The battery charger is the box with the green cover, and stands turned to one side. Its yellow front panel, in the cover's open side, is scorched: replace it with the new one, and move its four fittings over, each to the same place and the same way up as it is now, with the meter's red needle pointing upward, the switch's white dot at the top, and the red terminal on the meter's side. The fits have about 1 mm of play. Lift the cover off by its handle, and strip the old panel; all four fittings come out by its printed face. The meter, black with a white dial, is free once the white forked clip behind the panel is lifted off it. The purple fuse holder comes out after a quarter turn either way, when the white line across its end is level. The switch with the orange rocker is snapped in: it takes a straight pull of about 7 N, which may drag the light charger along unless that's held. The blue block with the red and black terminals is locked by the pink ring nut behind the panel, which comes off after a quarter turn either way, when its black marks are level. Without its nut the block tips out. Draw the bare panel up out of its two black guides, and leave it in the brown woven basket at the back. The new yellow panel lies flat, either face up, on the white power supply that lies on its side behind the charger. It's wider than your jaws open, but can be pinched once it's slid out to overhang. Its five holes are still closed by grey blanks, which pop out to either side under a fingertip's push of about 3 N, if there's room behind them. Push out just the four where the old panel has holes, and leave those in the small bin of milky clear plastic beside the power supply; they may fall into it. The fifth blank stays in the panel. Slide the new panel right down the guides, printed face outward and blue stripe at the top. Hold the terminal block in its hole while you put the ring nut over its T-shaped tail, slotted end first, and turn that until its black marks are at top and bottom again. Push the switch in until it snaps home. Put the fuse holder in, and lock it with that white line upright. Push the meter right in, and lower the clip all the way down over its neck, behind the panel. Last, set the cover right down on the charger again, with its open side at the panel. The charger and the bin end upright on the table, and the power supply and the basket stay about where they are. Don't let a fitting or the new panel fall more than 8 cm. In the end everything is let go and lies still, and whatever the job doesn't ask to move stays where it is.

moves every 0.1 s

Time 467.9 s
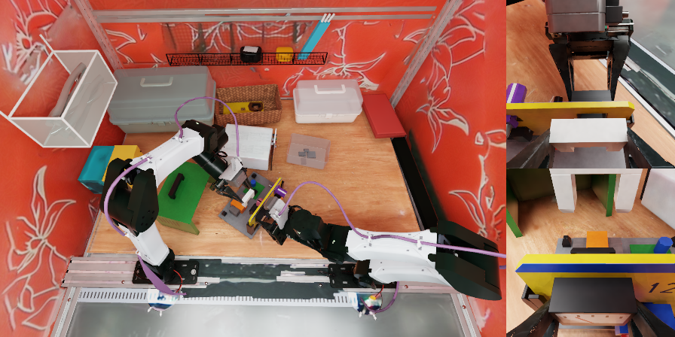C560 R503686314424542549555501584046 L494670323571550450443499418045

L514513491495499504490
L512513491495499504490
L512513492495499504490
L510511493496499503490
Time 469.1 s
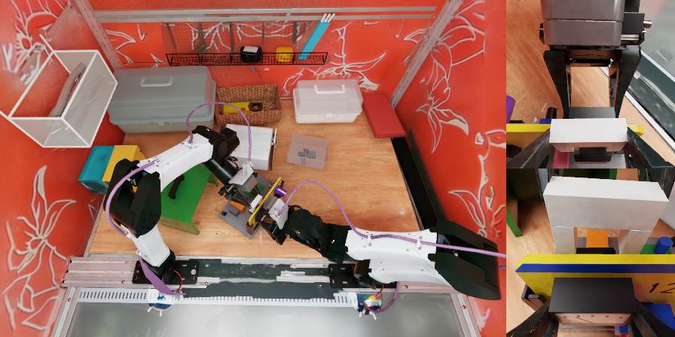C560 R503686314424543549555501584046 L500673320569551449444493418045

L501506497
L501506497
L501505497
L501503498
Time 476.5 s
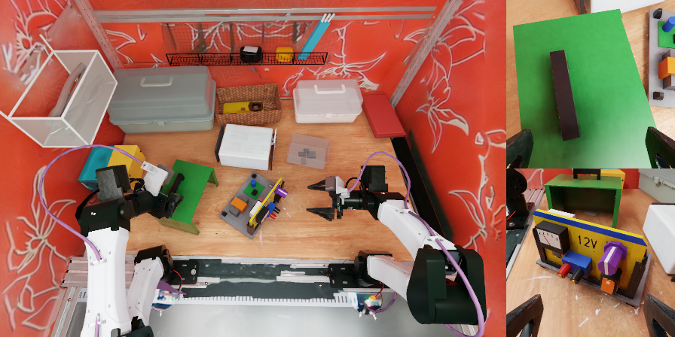C560 R538677324404523514513497599071 L435669326532574559590496456075

R498497488495497505500 L489495509504495504500
R498497488495497505500 L488495509504495504500
R497497488495497505500 L489495508504495504500
R497497489495498504500 L488495508504495504500
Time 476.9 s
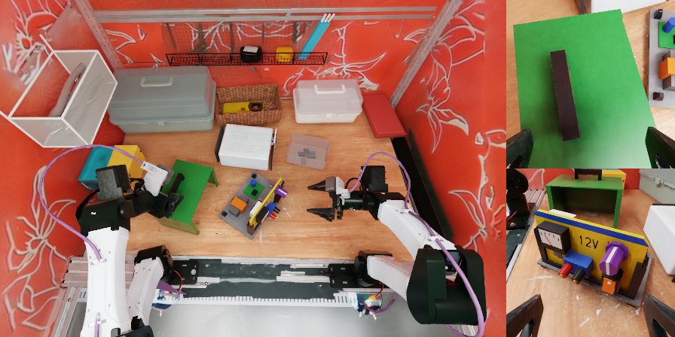C560 R538677323404523513513497599071 L435669326532574559590496456075

R497497489495498504500 L488495508504495504500
R498497489495498504500 L488495508504495504500
R498498489495498504500 L489495508504496504500
R498498489495498504500 L489495508504496504500
R498498489495498504500 L489495508504496504500
R498498489495498504500 L489495508504496504500
R498498489495498504500 L489495508504496504500
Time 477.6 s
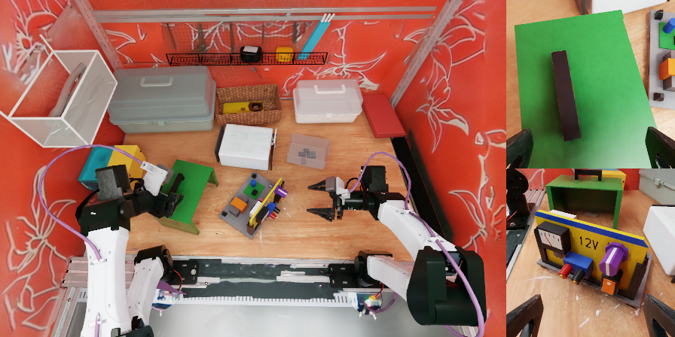C560 R538677323404523513513497599071 L435668326532574559590496457075

R498498489494498504500 L490495508504496504500
R498499490495498504500 L491496506503497504500
R498500492495498503500 L493497504502498503500
R498501493496499503500 L494498502501498503500
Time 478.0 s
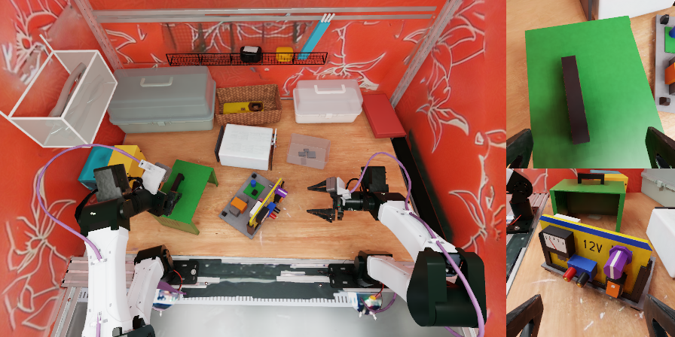C560 R538676322403521512512498599071 L434668327530573561591498458075

R499502494496499502500 L495499502501498503500
R499502494496499502500 L496498502501499503500
R499502494497499502500 L496498502501499503500
R499502494497499502500 L495499502501498503500
R499502494496499502500 L496499501501499503500
R499502494497499502500 L496499501501499503500
R499502494497499502500 L496499501
R499503494497499502500 L496499501
R499503495497499502500 L496499501
R499503494497499501500 L496499501
R499503495497499501500 L496499501
R499503495497499501500 L497499501
R499503495496499501500 L497499501
R499503495496499501500 L497499501
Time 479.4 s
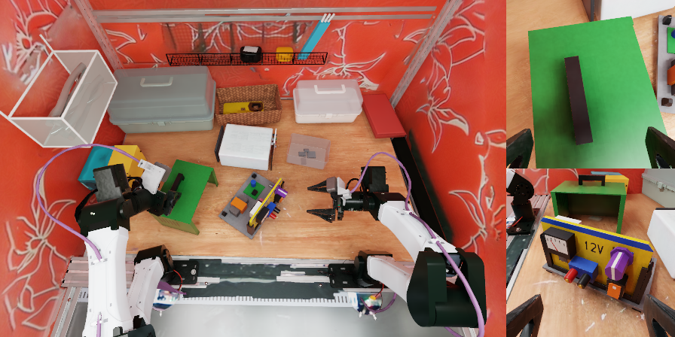C560 R538676322403521512512499599071 L434668328529573562591498459075

R496509495496502499474 L493500504501495505469
R493515496495506497474 L490502506501491507469
R489518499497511496484 L492504509501489507480
R487519506498515494500 L493507509501488505500
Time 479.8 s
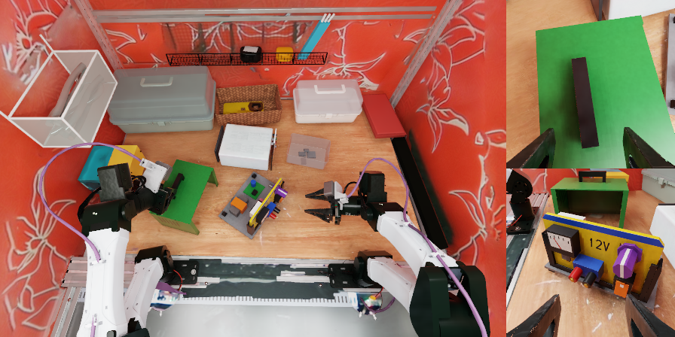C560 R536678319403522514515500599046 L433668329524574563593502462045

R486518517500521493500 L494510511500487504500
R485517525501526492500 L493511512499485503500
R486519527502529491500 L494511514500487502500
R489519530502532491500 L494512515501488502500
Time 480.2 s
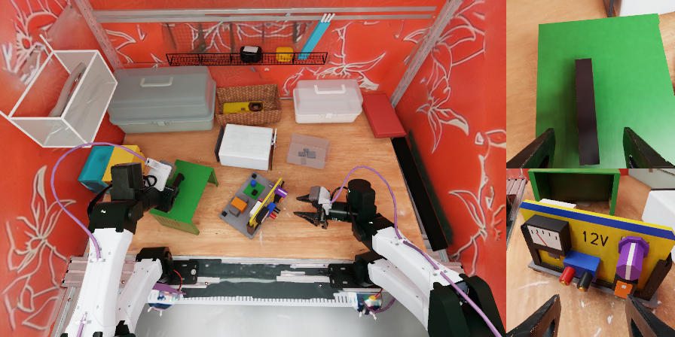C560 R529683320408530527527496596046 L433672331517576563595503470045

R493517531503532492500 L495513516501490502500
R497517531504532492500 L497512516502493502500
R503512527504526495500 L498511517502495501500
R508507522503520497500 L498512517503496501500
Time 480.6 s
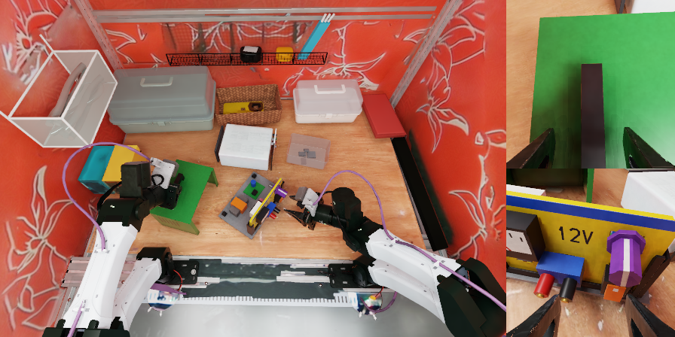C560 R524688324417537543543491590046 L433677335514577563597503474045

R510497519505514500500 L498507513503497501500
R506490515506509502500 L498502509503498501500
R504491511505507502500 L501497505503499499500
R504491510505506502500 L504497502503500498500
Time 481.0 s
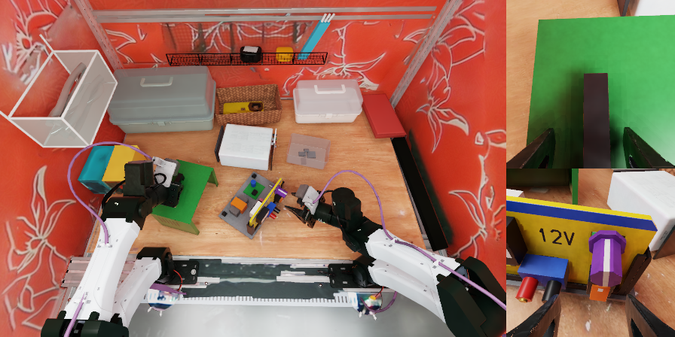C560 R525687327420536548548489587046 L433679337514576563597503475045

R504492509504506502500 L504497501502500498500
R503493508504505502500 L504498501
R503493508504505502500 L503499501
R503494508504505502500 L503499501
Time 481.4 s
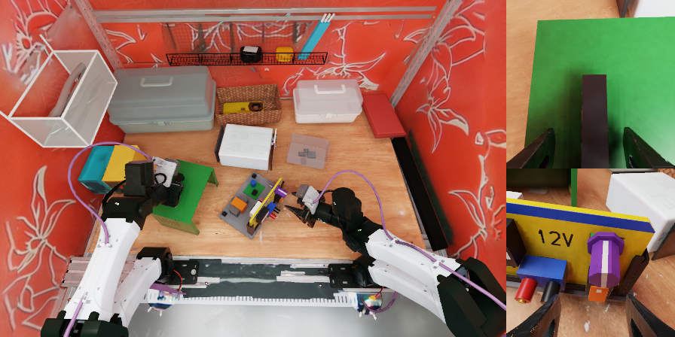C560 R525687327420536548548489587046 L434679337514576563597503475045

R503494508503505501500 L502499501
R504494508503505501500 L502498501
R504495508503505501500 L502499500
R504495508503505501500 L502499500
R503495507503505501500 L502499500
R503495507503505501500 L502499501
R503495507503505501500 L502499500
R503495507503505501500 L502499500
R503495507503505501500 L502499500
R502495506503504501500 L502499501
